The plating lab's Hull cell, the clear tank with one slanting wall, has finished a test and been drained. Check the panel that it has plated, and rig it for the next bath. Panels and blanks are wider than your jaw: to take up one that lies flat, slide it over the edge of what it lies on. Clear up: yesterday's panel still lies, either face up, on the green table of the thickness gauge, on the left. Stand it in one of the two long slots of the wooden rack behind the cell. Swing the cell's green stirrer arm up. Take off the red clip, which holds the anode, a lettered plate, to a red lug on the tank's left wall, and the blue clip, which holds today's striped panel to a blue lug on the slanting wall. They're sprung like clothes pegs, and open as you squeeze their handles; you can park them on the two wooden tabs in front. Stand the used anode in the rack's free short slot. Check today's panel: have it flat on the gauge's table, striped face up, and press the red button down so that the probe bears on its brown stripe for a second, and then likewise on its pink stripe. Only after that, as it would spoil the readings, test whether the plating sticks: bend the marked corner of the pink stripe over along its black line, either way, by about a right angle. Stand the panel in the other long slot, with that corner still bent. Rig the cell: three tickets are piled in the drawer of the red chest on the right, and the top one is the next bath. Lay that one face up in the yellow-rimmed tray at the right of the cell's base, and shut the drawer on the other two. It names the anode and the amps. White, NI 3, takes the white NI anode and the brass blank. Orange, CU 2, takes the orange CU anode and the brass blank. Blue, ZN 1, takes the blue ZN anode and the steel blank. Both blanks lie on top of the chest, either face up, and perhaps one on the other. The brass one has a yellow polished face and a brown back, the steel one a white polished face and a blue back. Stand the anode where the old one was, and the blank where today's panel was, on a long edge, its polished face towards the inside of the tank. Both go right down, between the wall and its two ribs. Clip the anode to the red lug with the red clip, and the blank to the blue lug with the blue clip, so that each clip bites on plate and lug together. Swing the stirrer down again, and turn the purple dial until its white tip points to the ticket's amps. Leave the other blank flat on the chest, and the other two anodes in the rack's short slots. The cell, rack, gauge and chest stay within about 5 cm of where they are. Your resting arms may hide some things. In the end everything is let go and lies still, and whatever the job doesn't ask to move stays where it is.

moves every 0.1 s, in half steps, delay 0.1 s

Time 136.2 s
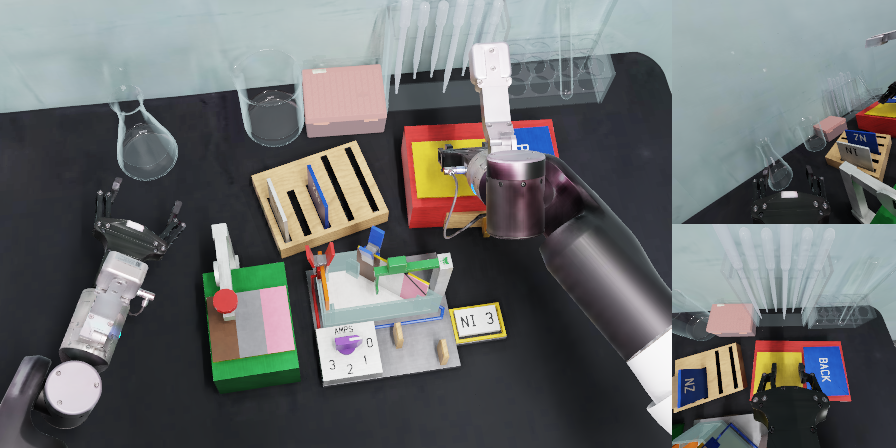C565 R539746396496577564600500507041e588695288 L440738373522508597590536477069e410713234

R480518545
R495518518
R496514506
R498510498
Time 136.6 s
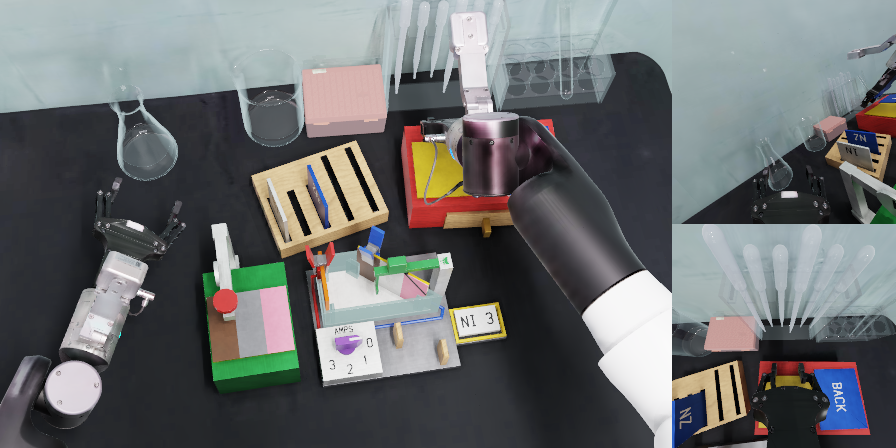C565 R536748405496578563600500507041e577689295 L440738373522508597590536477069e410713234

R498510496
R498510494
R498508494
R498508494
R498508494
R500508494
R500508496
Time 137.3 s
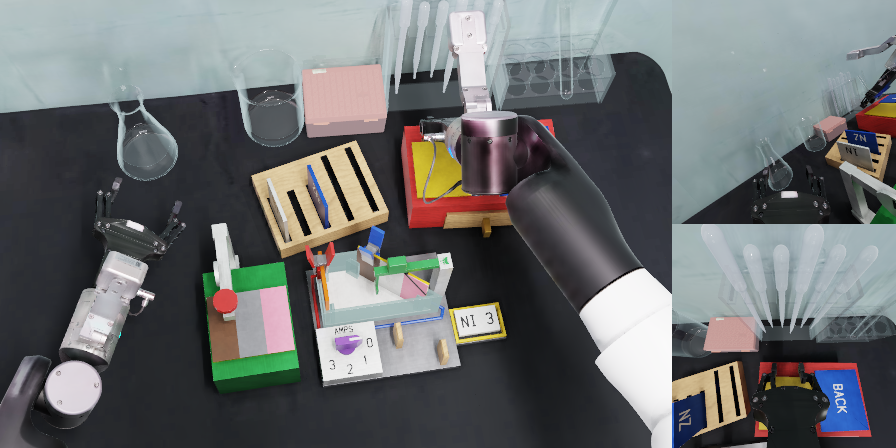C565 R535748406496578563600500507041e576689295 L440738373522508597590536477069e410713234

R500506498
R502504498
hold
hold
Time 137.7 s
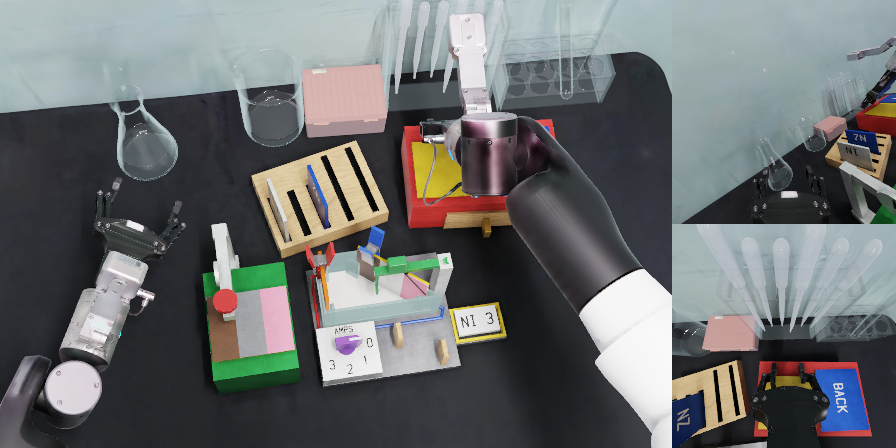C565 R536749405496578562600499507041e576689295 L440738373522508597590536477069e410713234

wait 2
R500506500498500500500
R500514500
R500518500
R498516500
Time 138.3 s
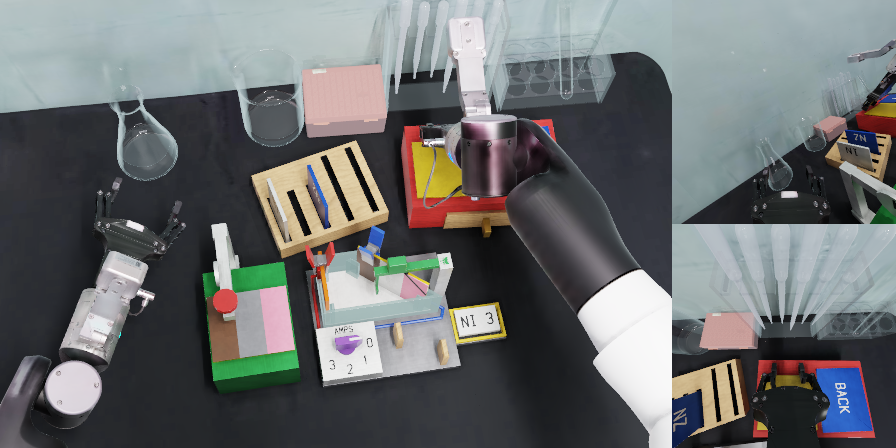C565 R536751405496579561600500507041e576689295 L440738373522508597590536477069e410713234

R499512486
R500506472
R503506458
R506506454
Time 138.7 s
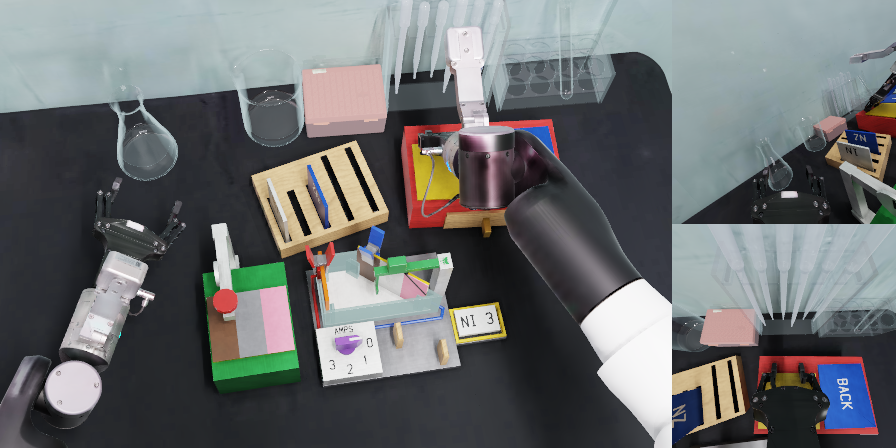C565 R535752402496578562600499507041e578692293 L440738373522508597590536477069e410713234

R504506456
R503506460
R502498480
R502492496
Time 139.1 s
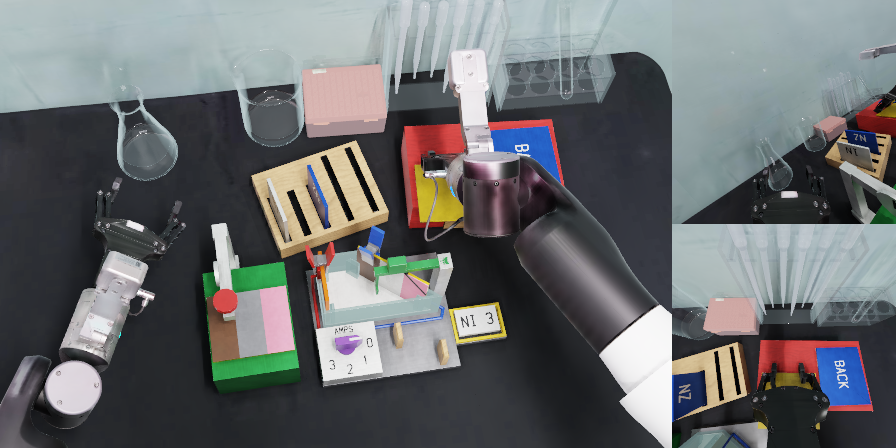C565 R536752394496578562600500507041e584696290 L440738373522508597590536477069e410713234

R502486504
R501482508
R501484508
R500488506
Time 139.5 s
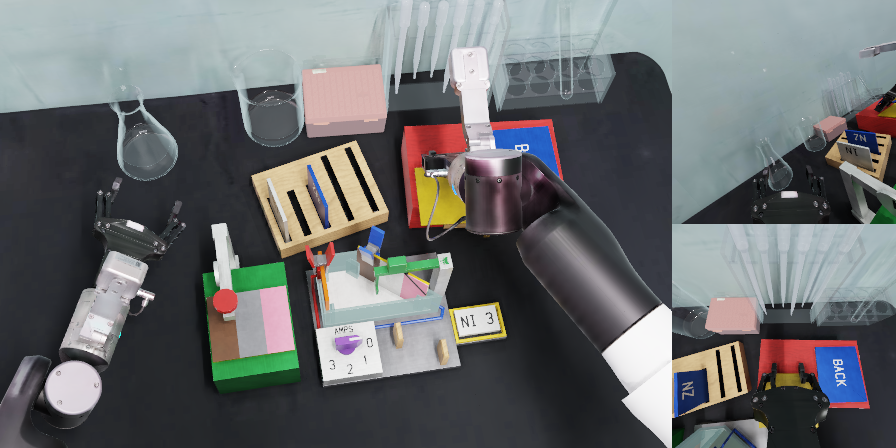C565 R536751394496579561600499507041e585695290 L440738373522508597590536477069e410713234

R500494504
R500494504
R500496504
R500496504
hold
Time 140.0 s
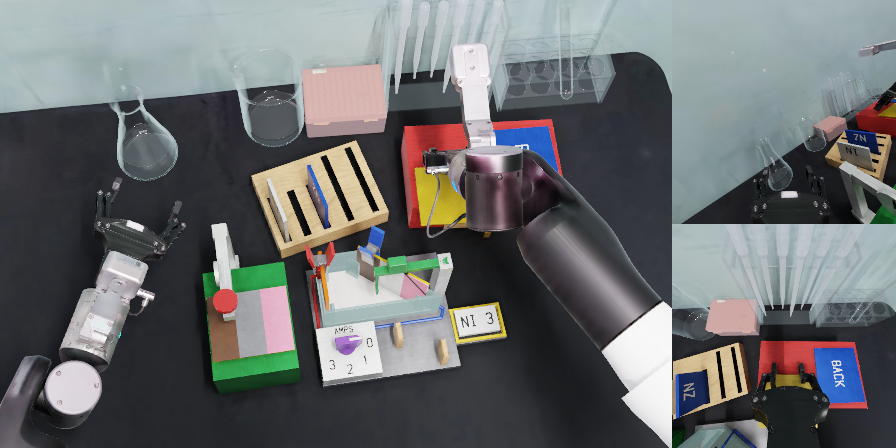C565 R536750395496579561600499507041e584695290 L440738373522508597590536477069e410713234

hold
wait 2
R500488498500502500460
R498476498502502500460
R495464488510498503472
